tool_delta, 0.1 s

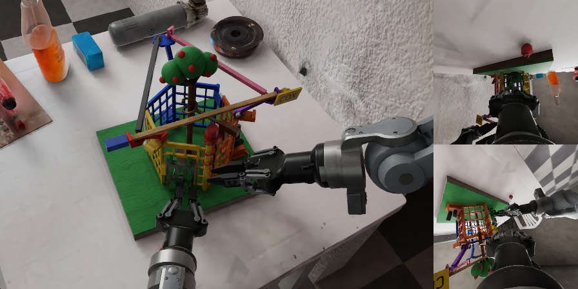R 47 650 395, -89 44 12, -28 -33 -90, 24. L 1 754 439, 8 25 97, -99 -4 9, 12. Camera 845, 6 81 58, 100 -8 0

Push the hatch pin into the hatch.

R500500500500500500501 L503500500500500500488
